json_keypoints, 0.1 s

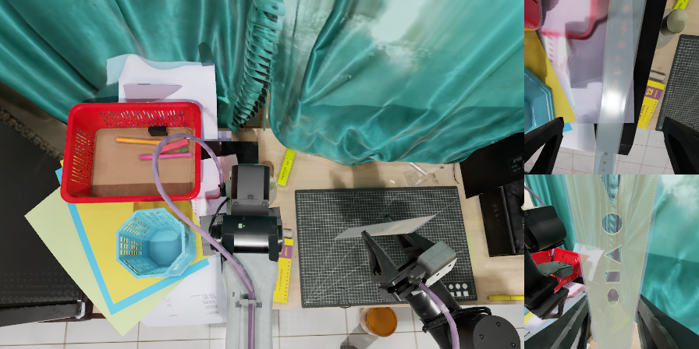R 379 8 213, 85 53 -2, 53 -85 1, 39. L 401 223 67, 16 9 -98, 12 -99 -7, 88. Camera 318 216 768, 26 -5 -96, -2 -100 5
{"right": {"points": [277.5, -55.1, 215.3, 363.7, 33.3, 212.9, 394.8, -16.5, 213.2]}, "left": {"points": [381.6, 212.3, 185.2, 407.8, 169.3, 63.5, 394.4, 276.6, 71.0]}}

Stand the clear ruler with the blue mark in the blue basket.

{"right": {"points": [277.4, -55.2, 215.2, 366.5, 28.6, 212.9, 391.9, -12.1, 213.1]}, "left": {"points": [406.0, 220.0, 181.5, 406.5, 165.5, 61.4, 406.4, 275.1, 61.6]}}
